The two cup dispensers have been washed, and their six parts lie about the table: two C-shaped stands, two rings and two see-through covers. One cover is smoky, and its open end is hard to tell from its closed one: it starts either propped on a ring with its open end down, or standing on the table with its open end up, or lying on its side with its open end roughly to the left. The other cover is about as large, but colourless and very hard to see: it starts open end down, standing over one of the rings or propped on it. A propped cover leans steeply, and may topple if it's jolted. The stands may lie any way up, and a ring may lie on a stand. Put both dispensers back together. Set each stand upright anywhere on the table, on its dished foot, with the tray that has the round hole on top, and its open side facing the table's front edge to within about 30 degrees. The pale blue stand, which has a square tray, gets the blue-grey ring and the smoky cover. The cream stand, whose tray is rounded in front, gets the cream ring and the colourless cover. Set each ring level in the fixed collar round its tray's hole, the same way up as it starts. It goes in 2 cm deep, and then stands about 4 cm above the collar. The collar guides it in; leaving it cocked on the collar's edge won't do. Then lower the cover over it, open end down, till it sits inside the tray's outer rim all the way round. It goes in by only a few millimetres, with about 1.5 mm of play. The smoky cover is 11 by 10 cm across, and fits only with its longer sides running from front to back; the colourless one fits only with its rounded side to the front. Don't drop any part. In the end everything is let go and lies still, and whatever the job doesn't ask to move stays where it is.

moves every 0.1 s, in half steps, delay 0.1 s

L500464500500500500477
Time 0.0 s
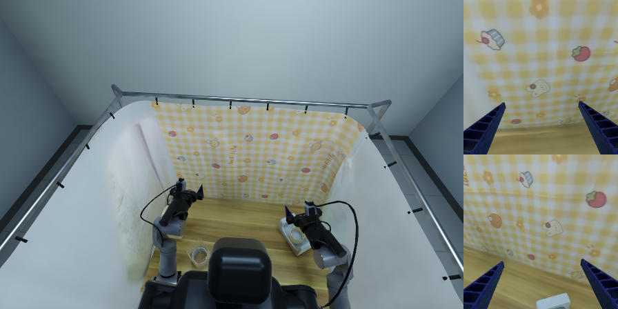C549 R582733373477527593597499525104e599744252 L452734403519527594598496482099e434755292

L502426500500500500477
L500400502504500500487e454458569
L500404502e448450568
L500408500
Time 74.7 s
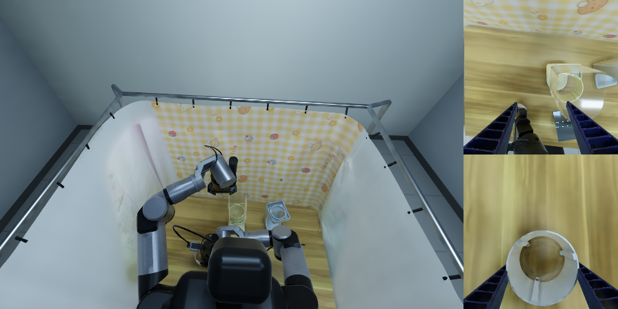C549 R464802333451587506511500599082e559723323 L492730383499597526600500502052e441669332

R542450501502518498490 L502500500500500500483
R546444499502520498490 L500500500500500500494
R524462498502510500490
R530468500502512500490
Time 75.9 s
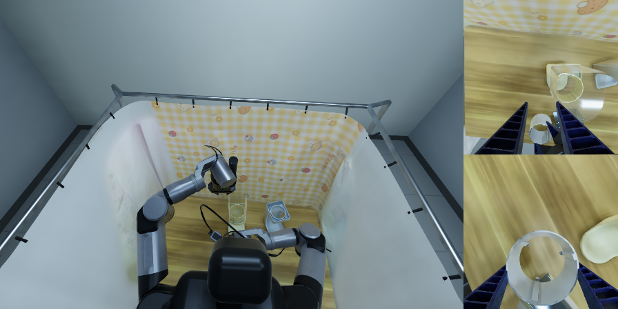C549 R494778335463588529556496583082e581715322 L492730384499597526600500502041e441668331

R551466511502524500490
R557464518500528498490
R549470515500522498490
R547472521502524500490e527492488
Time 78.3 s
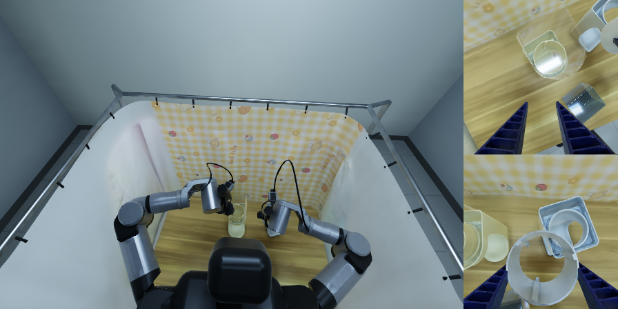C549 R556755371505587550600498493082e608693307 L497738363522593528586495449041e420672328

R549500537502520504490 L506530474504520498500
R559500546502526504490 L506538466502524498500
R538500530502516502490 L501526478500514498500
R532520524502514502490 L500534476502518498500
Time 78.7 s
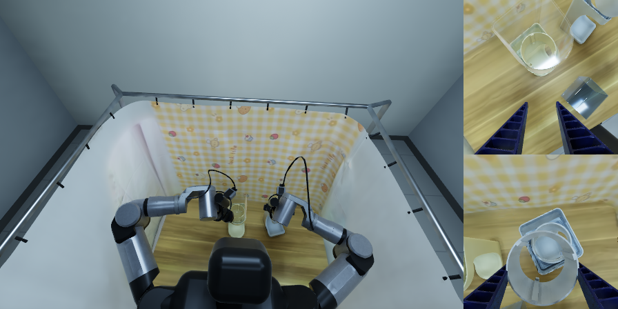C549 R565755377510586550598500481082e609694306 L498743358527593526579495439041e417674327

R538540530500516502490 L506548466506528498500
R534538522498514502490 L502546464502522498500
R515518509500506500490 L504546468502520498500
R502504502e498512500 L506556468504526498500
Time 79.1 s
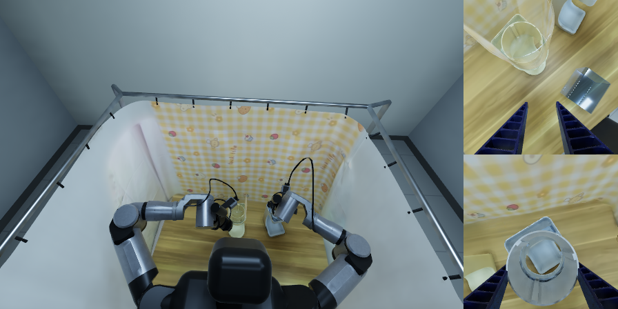C549 R570760382513586550596501473082e608696306 L499751353533591525567496426041e414679327

L503556462502524498500
L502556466502520498500
L504562468502522498500e488546499
L504568464500524498500e490552501
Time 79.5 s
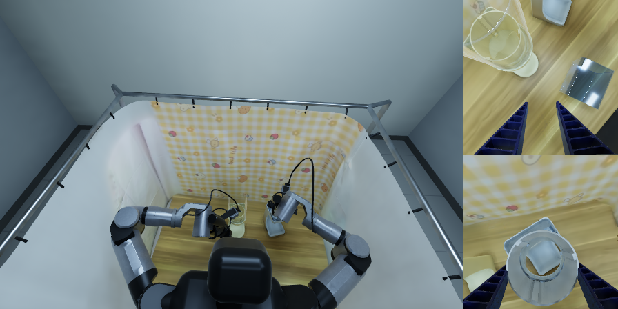C549 R570761382513586550596501473082e608697306 L500765346539590520551497414041e411686326

L504542474500514498500
L503542478500512498500
L506556476502518498500
L502572466500520500500
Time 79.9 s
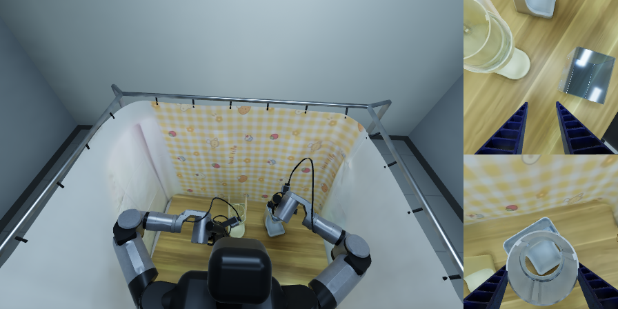C549 R570761382513586550596501473082e608697306 L501776341543589517540498408041e410693326

L503542478500512498500
L503542480500510498500
L507556478504518498500
L502568468500518500500
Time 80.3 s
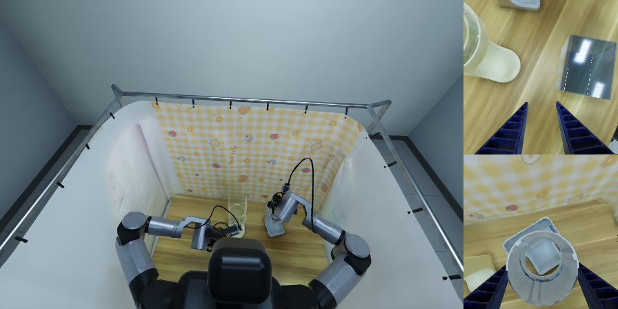C549 R570761382513586550596501473082e608697306 L502786337546588513529499404041e410699326

L501544480500510500500
L501534484500510498500
L503532484500512498500
L501534484500508500500
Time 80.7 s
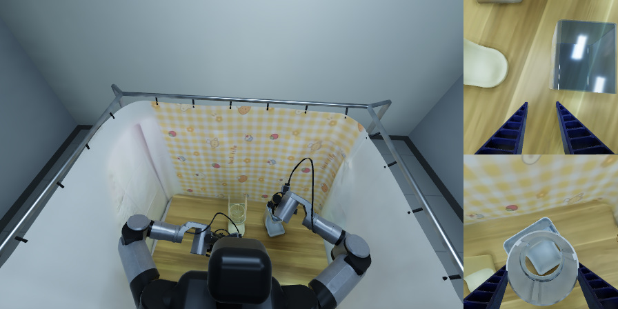C549 R570761382513586550596501473082e608697306 L502793334548587510522499402041e411705325

L503526488502506498500
L501522488500506500500
L501518492500506500500
L504514494
